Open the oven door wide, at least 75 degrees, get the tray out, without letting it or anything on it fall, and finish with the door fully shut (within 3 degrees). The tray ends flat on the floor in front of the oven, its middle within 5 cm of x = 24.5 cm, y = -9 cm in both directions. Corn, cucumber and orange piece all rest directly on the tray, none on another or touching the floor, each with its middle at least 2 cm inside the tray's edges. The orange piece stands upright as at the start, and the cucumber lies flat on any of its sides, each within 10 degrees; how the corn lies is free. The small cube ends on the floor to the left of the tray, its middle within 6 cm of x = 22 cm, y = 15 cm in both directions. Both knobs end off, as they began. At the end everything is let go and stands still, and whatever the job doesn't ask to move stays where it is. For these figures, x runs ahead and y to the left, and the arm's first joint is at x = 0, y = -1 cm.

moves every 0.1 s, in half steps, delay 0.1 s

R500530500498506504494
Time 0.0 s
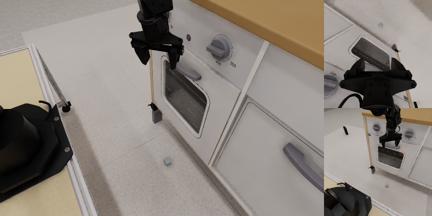C550 R501560329516598515408509539056

R501558495497512506494
R498576497494514510500
R497556495493510508500
R500552496494510506500
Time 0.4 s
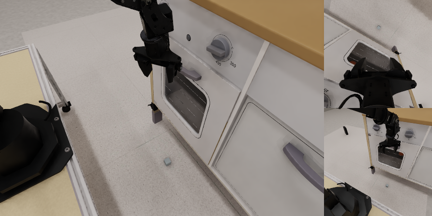C550 R500571329511599512411505545051

R501564495494514506500
R499576494493514508500
R499548494494508506500
R499548494496508505500
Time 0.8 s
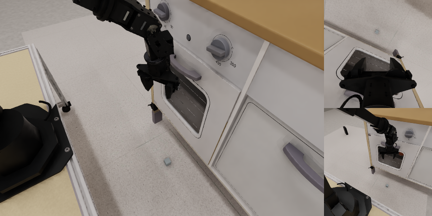C550 R500583329508599509415502552051

R503560494495512503500
R498578492493514508500
R499550494496508505500
R501548493496508505500
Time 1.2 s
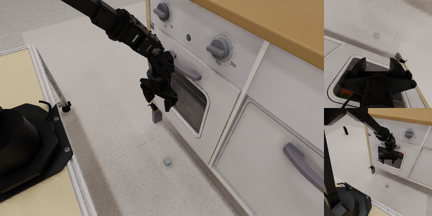C550 R500593329506600506418502558051

R504560495497510502500
R501576495495512503500
R504576495495512503500
R505576497497512502500
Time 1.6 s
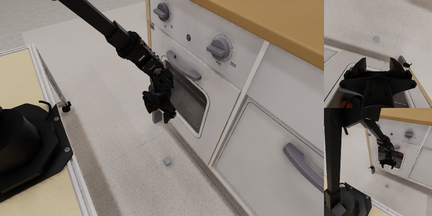C550 R499607329504600503424501565051

R508578498498512501500
R509576500499512498500
R509576500499512498500
R506576499499512498500
